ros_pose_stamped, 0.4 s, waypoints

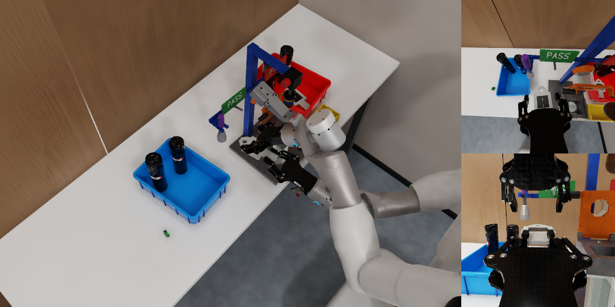R 524 66 186, 97 14 21, 15 -99 0, 26. L 580 77 229, 70 8 -71, 12 -99 0, 72. Camera 168 610 1183, 37 -40 -84, -73 -68 0
right_pose: {position: {x: 0.5240, y: 0.0655, z: 0.1861}, orientation: {x: -0.625, y: -0.048, z: -0.777, w: 0.056}}
right_gripper: {position: 0.0256}
left_pose: {position: {x: 0.5800, y: 0.0769, z: 0.2286}, orientation: {x: -0.922, y: -0.055, z: -0.382, w: 0.022}}
left_gripper: {position: 0.0716}

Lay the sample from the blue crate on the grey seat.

right_pose: {position: {x: 0.5043, y: 0.0135, z: 0.1818}, orientation: {x: -0.627, y: 0.000, z: -0.779, w: -0.001}}
right_gripper: {position: 0.0000}
left_pose: {position: {x: 0.5787, y: 0.0770, z: 0.2427}, orientation: {x: -0.906, y: 0.047, z: -0.419, w: 0.016}}
left_gripper: {position: 0.0720}
